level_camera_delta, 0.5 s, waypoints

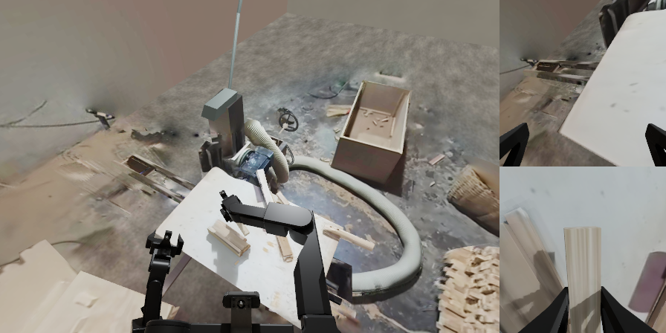R -90 1017 591, 3 97 23, 85 -15 51, 27. L -382 983 482, -13 31 94, 92 39 0, 99. Camera 1117, -1 75 66, 100 2 0

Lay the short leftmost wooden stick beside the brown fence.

R591536576500533499484 L500500500500500500499
